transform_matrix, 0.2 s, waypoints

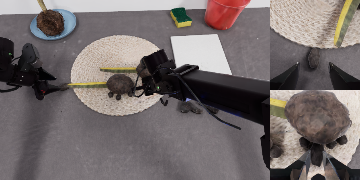R 460 -78 26, 55 12 -83, 21 -98 0, 19. L 460 259 45, 28 -54 -79, -88 -48 2, 47. Camera 75 -4 602, 53 -1 -84, -3 -100 0
right matrix: 0.811 0.211 0.546 0.460 0.176 -0.978 0.115 -0.078 0.558 0.003 -0.830 0.026; gripper: 0.019
left matrix: 0.388 -0.877 0.282 0.460 -0.689 -0.479 -0.544 0.259 0.612 0.017 -0.791 0.045; gripper: 0.047

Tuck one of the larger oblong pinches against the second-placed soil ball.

right matrix: 0.807 0.204 0.555 0.463 0.172 -0.979 0.109 -0.077 0.565 0.007 -0.825 0.025; gripper: 0.018
left matrix: 0.388 -0.877 0.281 0.460 -0.689 -0.479 -0.544 0.259 0.612 0.017 -0.791 0.045; gripper: 0.046
